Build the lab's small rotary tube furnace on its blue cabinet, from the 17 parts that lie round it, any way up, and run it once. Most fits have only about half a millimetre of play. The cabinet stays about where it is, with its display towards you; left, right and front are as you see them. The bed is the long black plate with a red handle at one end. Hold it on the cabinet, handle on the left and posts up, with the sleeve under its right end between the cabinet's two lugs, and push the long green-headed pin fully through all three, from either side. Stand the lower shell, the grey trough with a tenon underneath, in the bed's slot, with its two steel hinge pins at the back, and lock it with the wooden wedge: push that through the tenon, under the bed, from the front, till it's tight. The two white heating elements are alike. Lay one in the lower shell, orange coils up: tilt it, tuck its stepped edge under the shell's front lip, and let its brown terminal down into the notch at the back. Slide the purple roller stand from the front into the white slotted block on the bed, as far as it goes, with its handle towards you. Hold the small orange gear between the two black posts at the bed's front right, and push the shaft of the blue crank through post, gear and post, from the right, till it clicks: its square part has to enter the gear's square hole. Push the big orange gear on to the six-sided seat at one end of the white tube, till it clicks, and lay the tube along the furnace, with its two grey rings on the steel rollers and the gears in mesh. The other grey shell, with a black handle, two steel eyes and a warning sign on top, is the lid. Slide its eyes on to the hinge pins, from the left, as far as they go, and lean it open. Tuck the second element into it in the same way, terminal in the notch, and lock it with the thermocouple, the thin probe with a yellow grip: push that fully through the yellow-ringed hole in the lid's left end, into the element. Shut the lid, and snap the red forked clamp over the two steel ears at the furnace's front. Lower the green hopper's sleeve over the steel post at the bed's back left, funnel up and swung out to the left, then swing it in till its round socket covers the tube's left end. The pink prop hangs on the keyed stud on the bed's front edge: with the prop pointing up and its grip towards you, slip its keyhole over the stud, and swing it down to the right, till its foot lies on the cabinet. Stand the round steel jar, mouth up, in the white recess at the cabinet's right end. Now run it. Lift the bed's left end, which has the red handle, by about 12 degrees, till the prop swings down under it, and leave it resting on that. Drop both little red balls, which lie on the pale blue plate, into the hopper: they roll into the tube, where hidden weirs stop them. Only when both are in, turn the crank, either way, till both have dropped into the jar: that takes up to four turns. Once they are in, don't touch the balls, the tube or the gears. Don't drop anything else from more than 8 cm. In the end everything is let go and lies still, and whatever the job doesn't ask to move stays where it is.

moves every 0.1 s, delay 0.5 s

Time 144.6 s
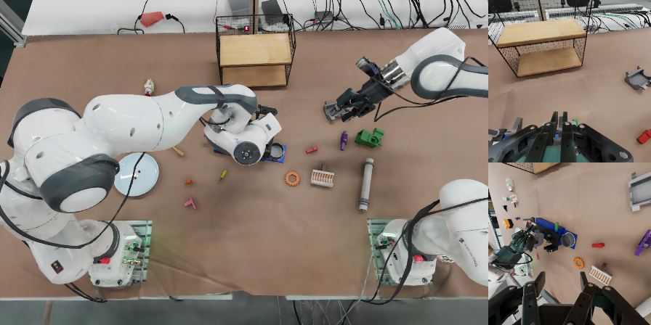C570 R575701361440577479579561501059e690611290 L512726374514573566598500480008e419607296

L502504502504500498492
L502504501503499498492
L503504501502498498492
L503504501
L503503502
L503503502
L503504502
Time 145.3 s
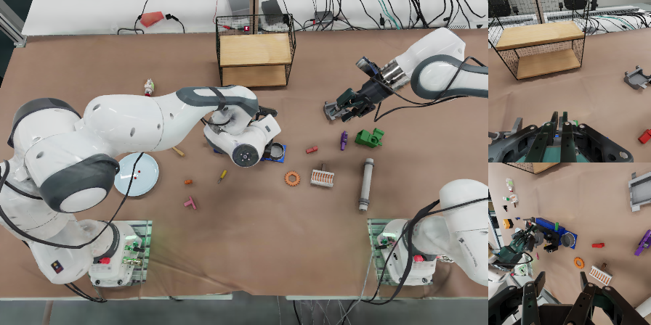C570 R575701361440577479579561501059e690611290 L512726374515572568597501478008e419607296

L503504502
L503504502
L503503502
L503501503
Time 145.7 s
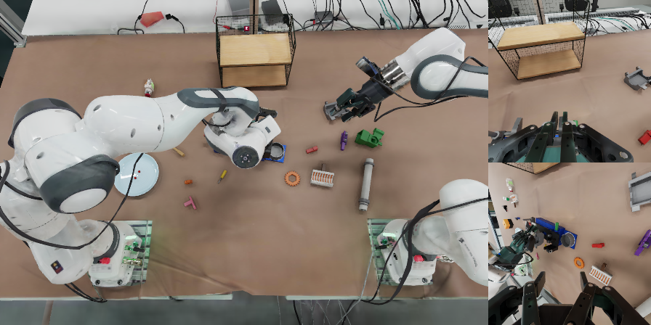C570 R575701361440577479579561501059e690611290 L512726374515571569598500478008e419607295

L503499503
L504498503
L503499502
L502500501
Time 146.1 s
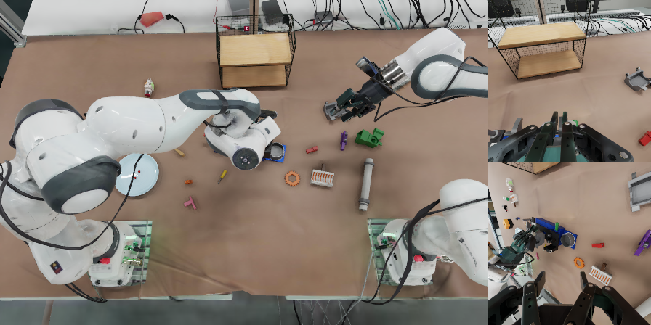C570 R575701361440577479579561501059e690611290 L512727374515571569598500479008e420607295

hold
hold
hold
hold
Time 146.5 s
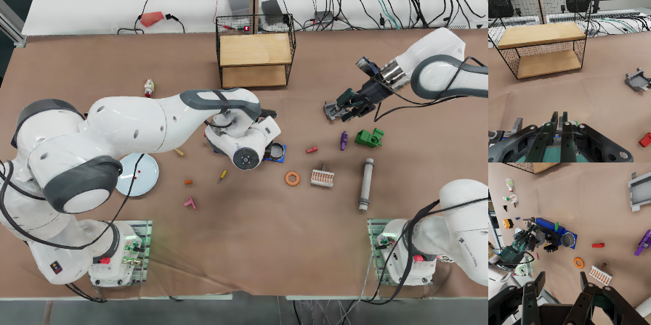C570 R575701361440577479579561501059e690611290 L513727374515570569598500480008e420607296

hold
hold
L500500499
hold
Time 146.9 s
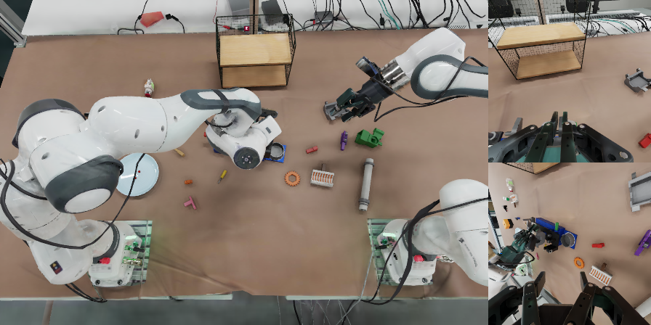C570 R575701361440577479579561501059e690611290 L513727374515570569598500480008e420608296

L500501499
hold
L500502499
L500503499
L500504499
L500504499
L500504499
L501503499
L501502498
L501502498
L502501498
L503502498
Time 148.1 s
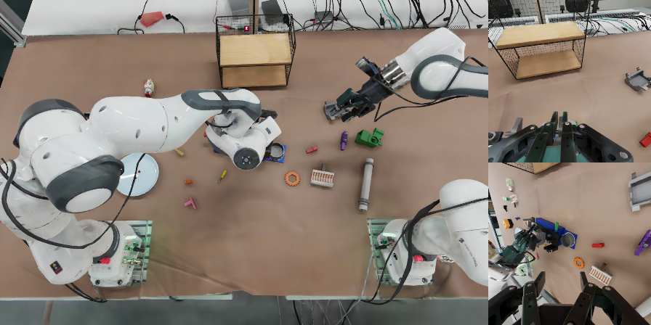C570 R575701361440577479579561501059e690611290 L513728374515570569598500479008e421608296

L503502500
L503502501
L502502502
L501502503
L499502503
L497502502
L497501501
L496501500
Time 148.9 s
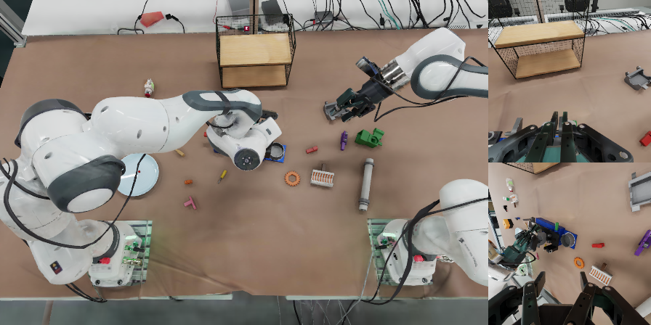C570 R575701361440577479579561501059e690611290 L513729374515570569598500479008e421608296

L496502498
L497502497
L498502497
L499502497
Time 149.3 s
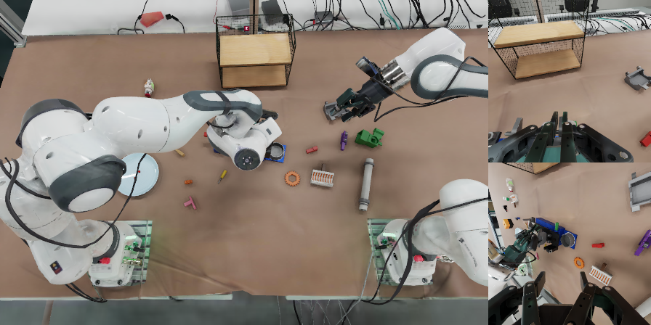C570 R575701361440577479579561501059e690611290 L513729374515570569598500479008e421609296

L499503498
L499503499
L499505499
L499507499
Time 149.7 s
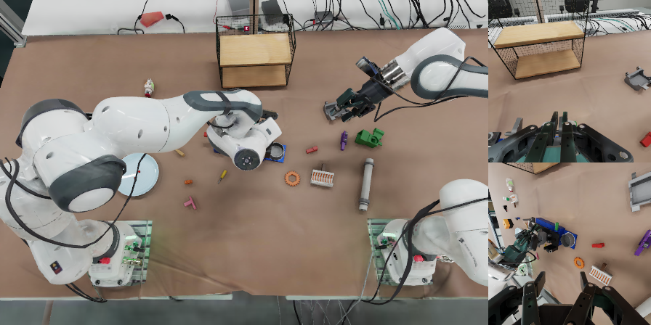C570 R575701361440577479579561501059e690611290 L513729374515570570598500479008e421609296

L499507499
L499506499
L499505499
L500503500
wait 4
L500501499
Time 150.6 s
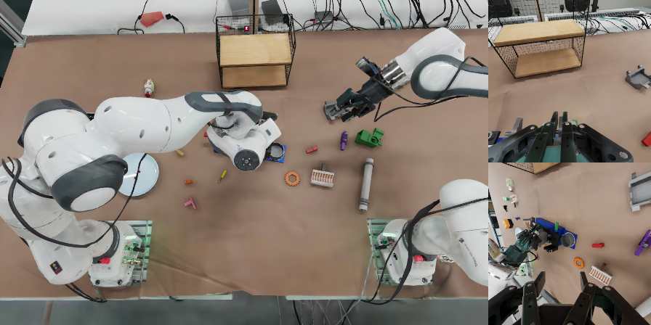C570 R575701361440577479579561501059e690611290 L513730374515570570598500479008e422609297

L500502499
L500504499
L500505499
L500507499
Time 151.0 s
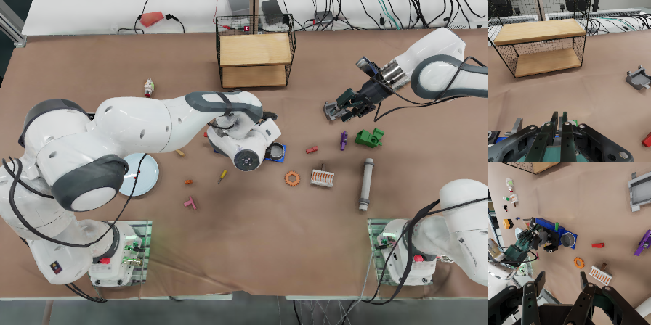C570 R575701361440577479579561501059e690611290 L513731374515570570598500479008e422609297

L500508499
L500508499
L500508499
L500507499
L500507499
L500504499
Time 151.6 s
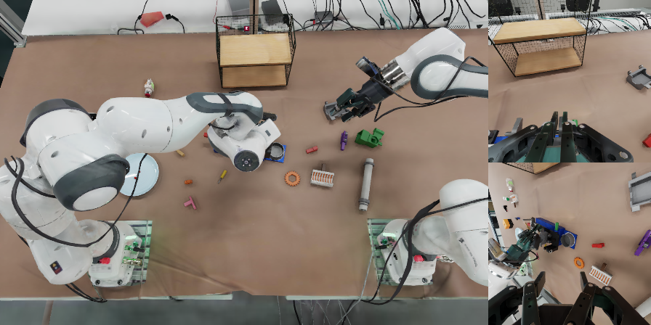C570 R575701361440577479579561501059e690611290 L513732374515570570598500480008e422610297

L500503499
L500503499
L500503499
L500503499
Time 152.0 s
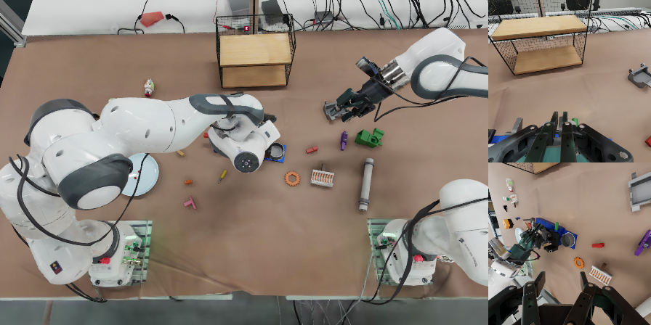C570 R575701361440577479579561501059e690611290 L513734374515570570598500480008e423611298

L500503499
L500503499
L500503499
L500503499
L500503499
L500503499
L500503499
L500503499
L500502499
hold
L500502499500500500520
L500502499500500500520
L500502499500500500520
L499499501500501501510
L498498500
L498497499
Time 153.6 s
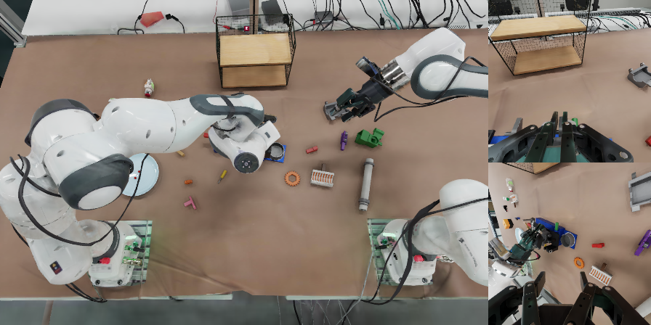C570 R575701361440577479579561501059e690611290 L513734374515570570598500479008e424611298

L498497499
L498497499
L498497499
L498497499
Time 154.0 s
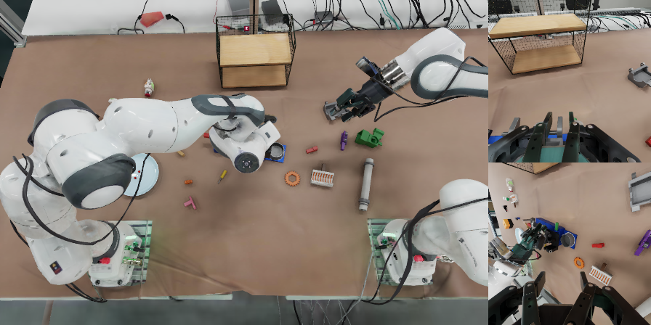C570 R575701361440577479579561501059e690611290 L513735374515570569598499479028e424612298

L498497499
L498497499
L498497499
L498497499
L498497499
L498497499
L498497499
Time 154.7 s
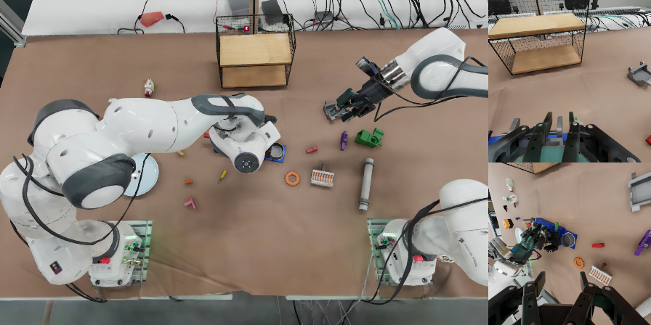C570 R575701361440577479579561501059e690611290 L513735374515570569598500478028e424612298

L498497499
L498498500
L498498500
hold
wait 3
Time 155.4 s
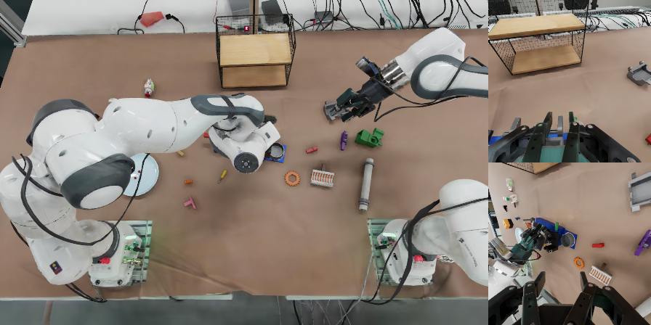C570 R575701361440577479579561501059e690611290 L513735374515570569598500478028e424611298

hold
hold
hold
hold
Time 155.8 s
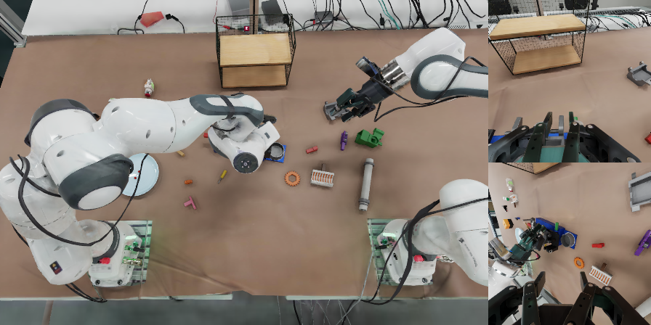C570 R575701361440577479579561501059e690611290 L513735374515571569598500478028e423611298

L500493493
L498486486
L490477477498495498500
L481470471495490497500
L467472471493486497500
L456476475493485497500
L451481481493485497500
L447489485493484497521
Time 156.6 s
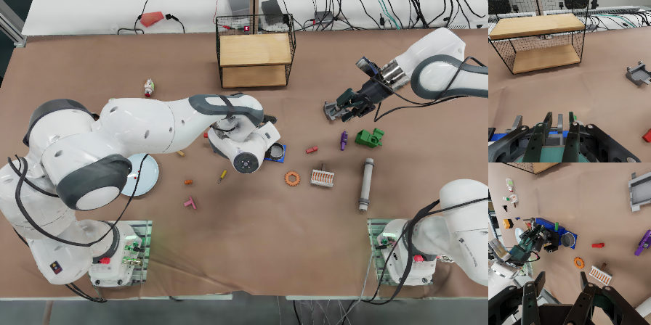C570 R575701361440577479579561501059e690611290 L513733372515571568598499479028e422610297

L446493487493484498521
L448496487493484498520
L448498487493484498507
L449499487494484498500
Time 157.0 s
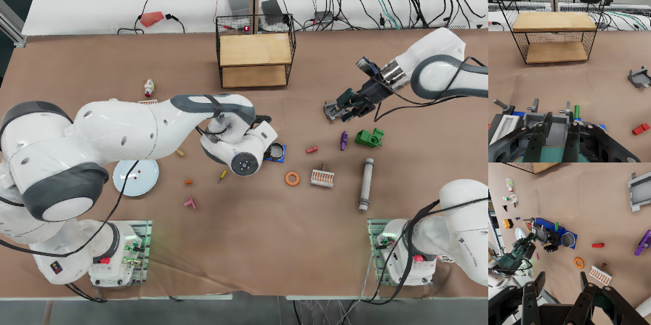C570 R575701361440577479579561501059e690611290 L506726364510576564599494492028e415603291

L450499488494484498500
L450501489494483498500
L450502489494483498500
L451502490495483498500
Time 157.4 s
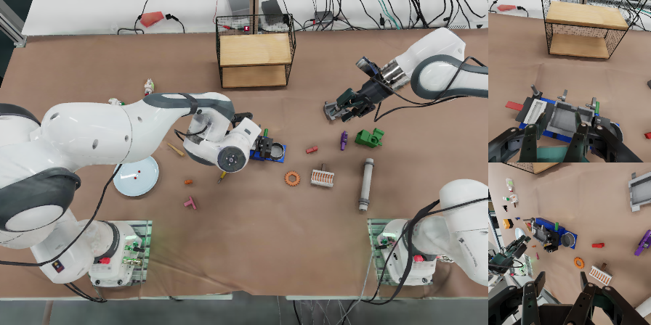C570 R575701361440577479579561501059e690611290 L491725360502582558599491509049e407598287

L451504491495482499500
L451506492496482499500
L452507493496482499500
L453510493496481499500
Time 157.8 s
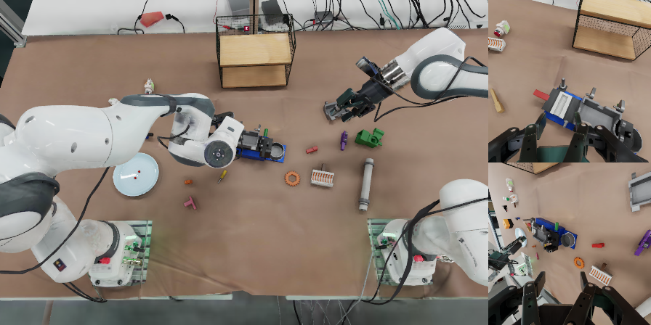C570 R575701361440577479579561501059e690611290 L477727356494586551596491525049e401594284

L453513494497480499500
L455515495497480499500
L458519496498479500500
L462522497498480500500
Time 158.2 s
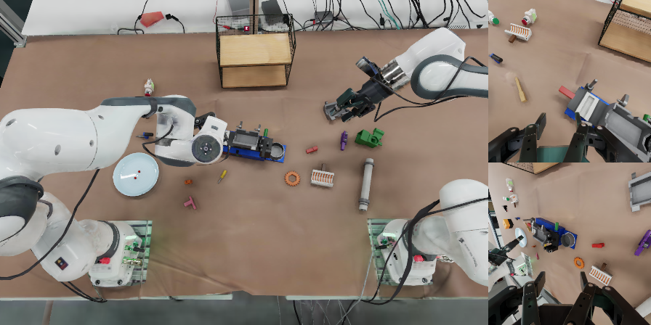C570 R575701361440577479579561501059e690611290 L463730353487589543591493541049e396593281

L468522499498481500500
L478520501499485500500
L485521504499487500500
L491521505499489500500
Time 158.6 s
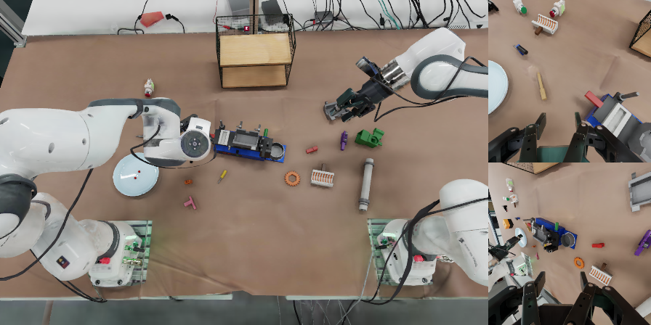C570 R575701361440577479579561501059e690611290 L449735351480592535582497557049e393592281

L494521506500490500500
L497520507500491500500
L500516509500492500500
L503514511501494499500
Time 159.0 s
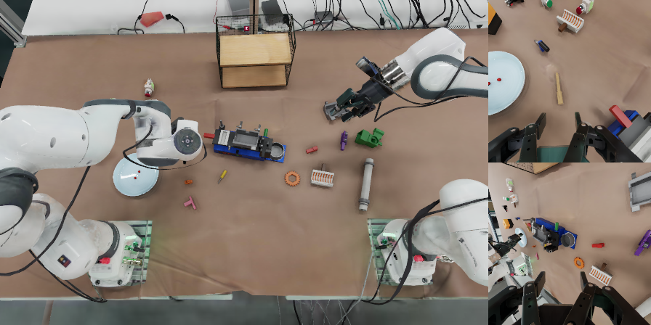C570 R575701361440577479579561501059e690611290 L438740349474592529573499569049e393592282

L504513513501496499500
L505513514502496499500
L504514514502497499500
L504514514502497499500
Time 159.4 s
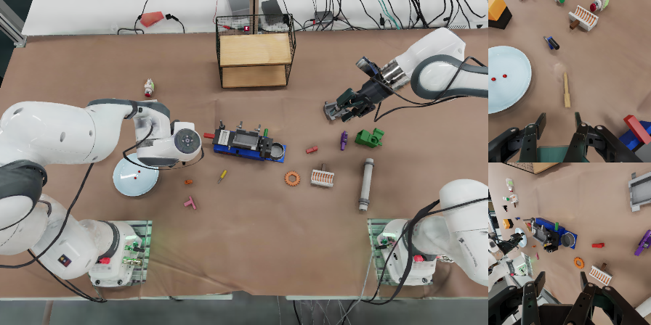C570 R575701361440577479579561501059e690611290 L434745348471592525567501574049e395593285

L505511514502498499500
L505509515503498499500
L506506515503499499500
L506505515503499499500
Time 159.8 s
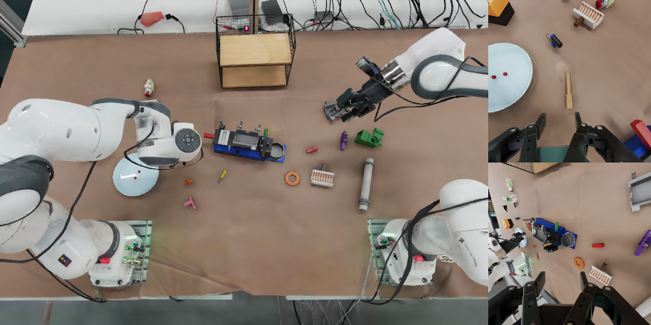C570 R575701361440577479579561501059e690611290 L433747348470593523565502576049e397594287

L505504515503499499500
L505504514503499500500
L504505512
L504505508
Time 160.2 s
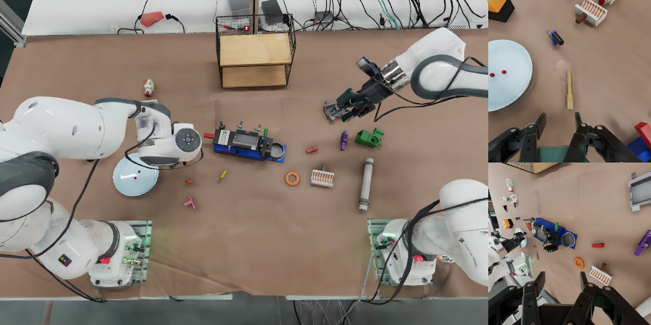C570 R575701361440577479579561501059e690611290 L433749348470593522564503577049e398595289

L503504503
L502502500
hold
L500497498
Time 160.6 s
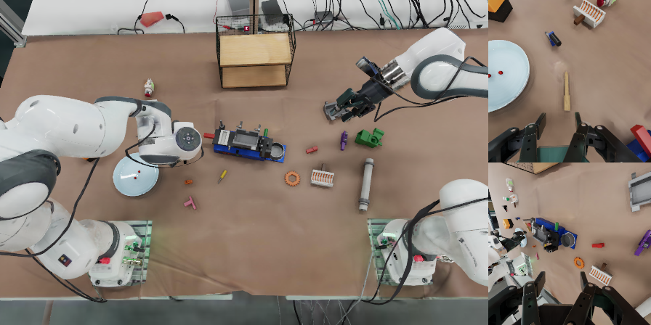C570 R575701361440577479579561501059e690611290 L434749350470593523564501577049e398595290

L500496499
L499496499
L499496499
L499496499
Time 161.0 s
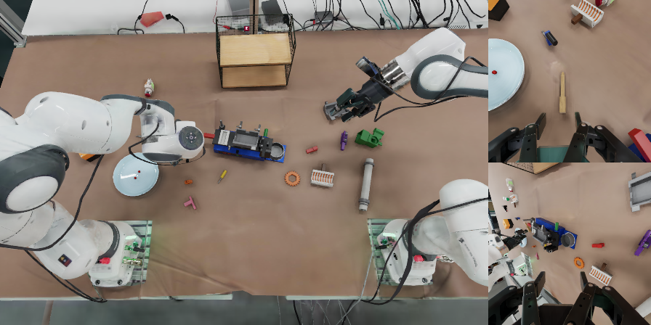C570 R575701361440577479579561501059e690611290 L434751352470592524563501578049e400597292

L499496499
L499496499
L498497499
L498497499
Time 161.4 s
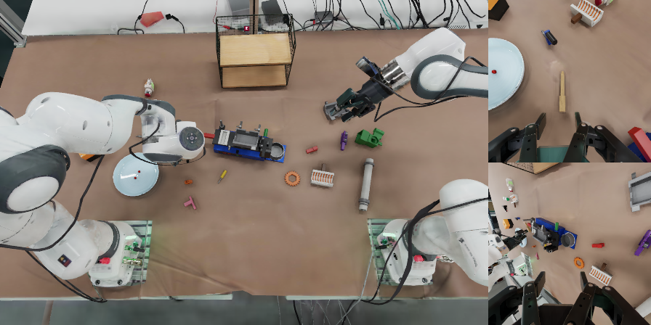C570 R575701361440577479579561501059e690611290 L435751352470592524563501577049e400597292

L497499498
L497500497
L497500497
L497500497
L498500498
L498499499
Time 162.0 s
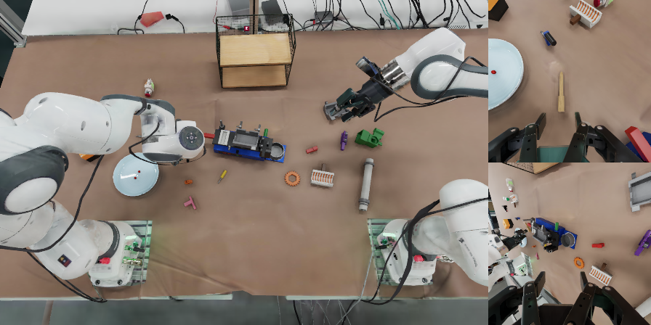C570 R575701361440577479579561501059e690611290 L435750352471592524563500577049e400596292

hold
hold
hold
hold
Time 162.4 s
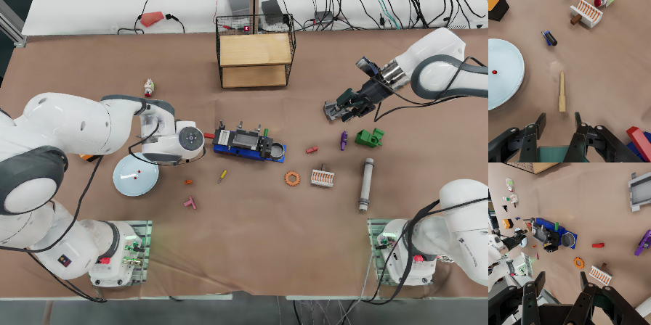C570 R575701361440577479579561501059e690611290 L435751352470592524563500577049e400596291

L499505502500500498500
L498510504501500497500
L497514505501500497500
L498518505500500497500
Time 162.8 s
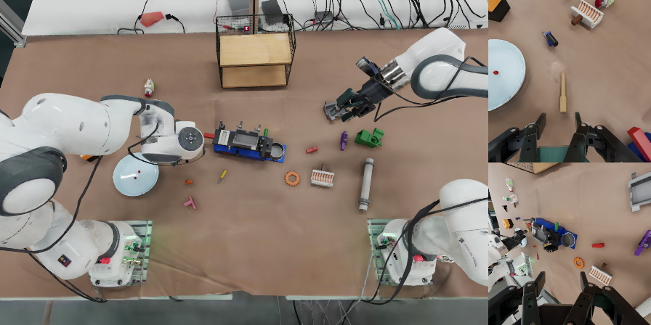C570 R575701361440577479579561501059e690611290 L434750351470592524563500577049e400596291

L499522504
L501524505
L502524505
L502523505
L503522507
L505520508
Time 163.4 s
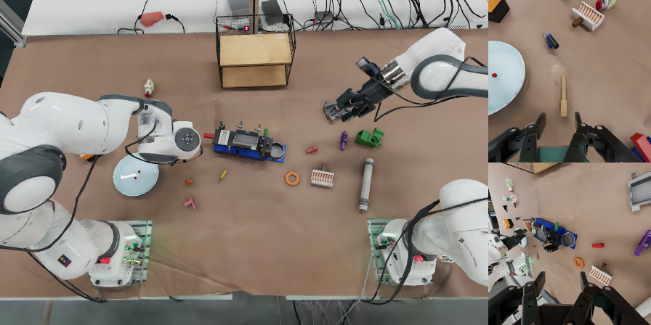C570 R575701361440577479579561501059e690611290 L432751352471592525563499577049e399596292

L505518508
L506518509
L507517509
L507517509
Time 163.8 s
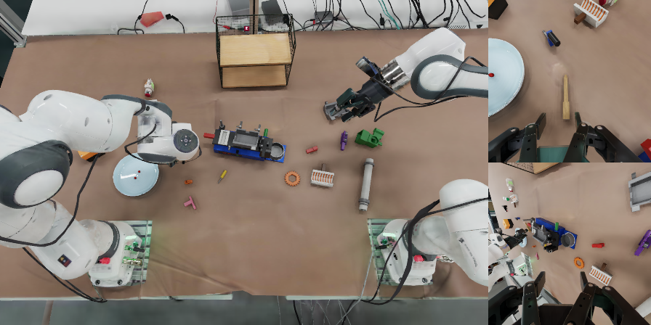C570 R575701361440577479579561501059e690611290 L431755352471592525563499577049e401597294

L507515509
L507514509
L508513508500500498460
L508513508500500498460
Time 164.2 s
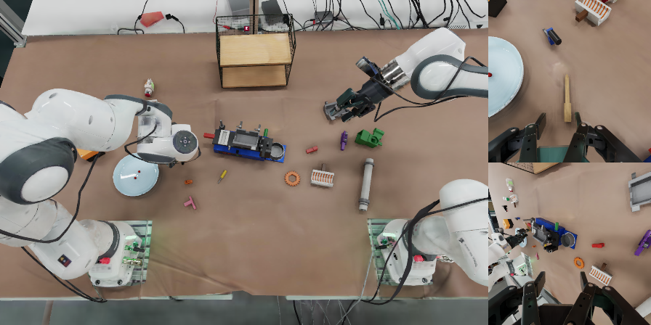C570 R575701361440577479579561501059e690611290 L430757352471592525563499577049e402598295

L508512508500500498460
L506512506500500499468
L503510504499500499483
L502508502499500499488
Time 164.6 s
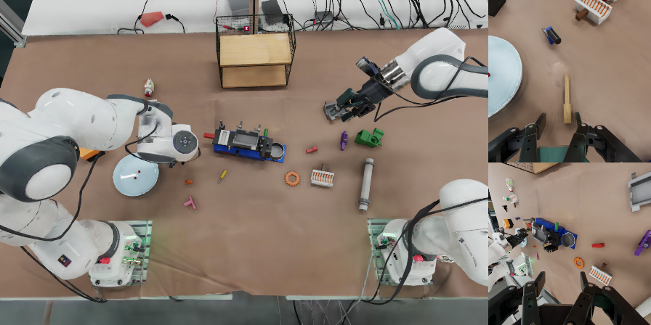C570 R575701361440577479579561501059e690611290 L430757353471592525563499577048e402599296

L501508501499500500488
L501508500499500500488
L501508500
L501508500
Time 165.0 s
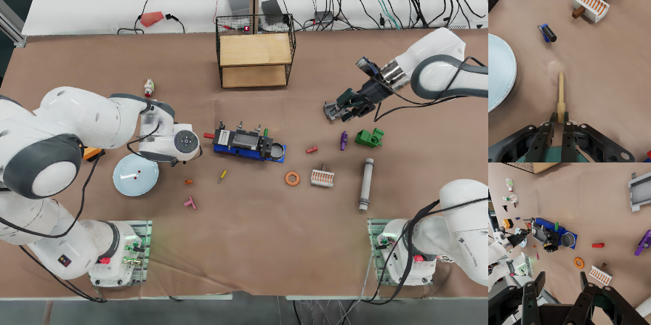C570 R575701361440577479579561501059e690611290 L431759354472593525563498577012e403600298

L500508500
L500508500
L500508500
L500508499
L500508499
L500508499
L500508499
L500508499
L500508499
L500508499
L500508499
L500508499
L500508499
L500508499
L500508499
R491502499499500498500 L500498499
R482504499499500496500 L500488498
R468508499497499493500 L503475496498504499490
R458513501496499490500 L506463494498509499490
R466514504498499490500 L505463493499509499490
R465517507498500489500 L510461486499512499490
R465518508499500487500 L513463476499514500490
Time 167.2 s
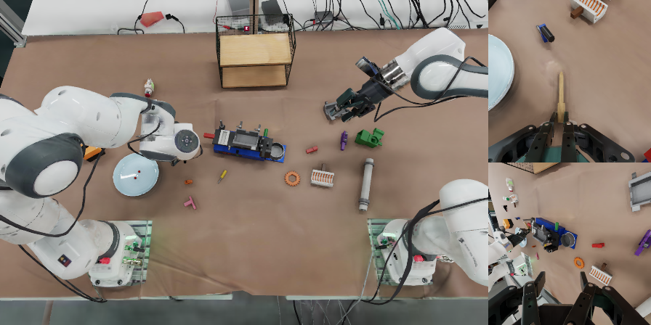C570 R574701361440577479579561501059e689611291 L432759355472593526563497577012e403600298

R465519508498500487500 L516465470498515501490
R461520508499500486460 L520469466499517501490
R459520508499500486460 L523472465500518502490
R461518507499500486460 L522476466500517502490
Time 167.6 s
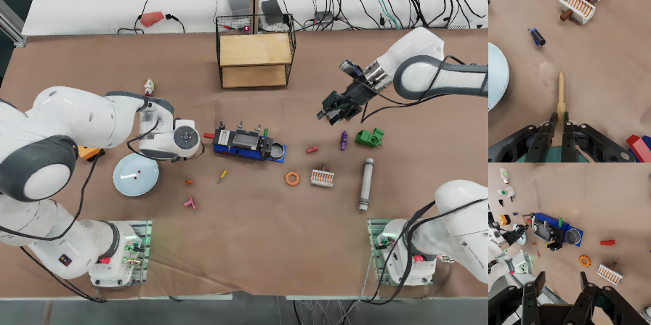C570 R563702358444578474581558500059e683610299 L435754357476593527569497573012e401598295

R461516507499500486460 L524479465500517502490
R461515506498499486473 L525482466501518502490
R464514506498499486480 L524484468501517502490
R464514506499499486493 L525486469502518502490
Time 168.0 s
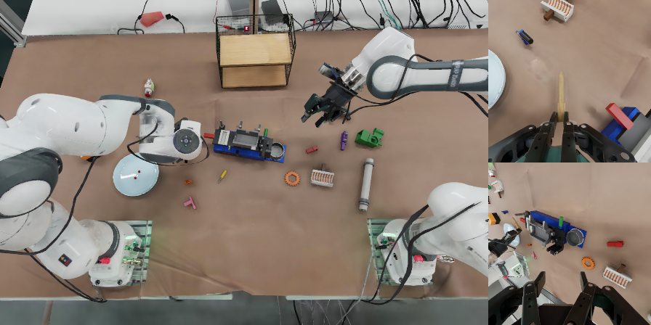C570 R551707358451582470586551499051e669608308 L443747352482594530579496561012e398595290

R465516507499498486500 L527487471503519502490
R466516506499498487500 L527487474503519502490
R463518505498498488500 L531489475504519502490
R460522505496498489500 L534491477504519502490
